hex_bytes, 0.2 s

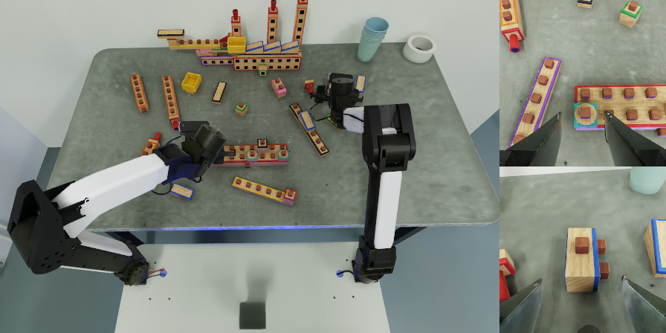R 288 788 732, 13 49 86, 99 0 -15, 64. L -133 693 435, -3 73 69, 100 2 2, 35. Camera 823, -1 88 48, 100 1 0

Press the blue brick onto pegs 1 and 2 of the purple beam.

7F88188A380080080047F8008008008008008009A6
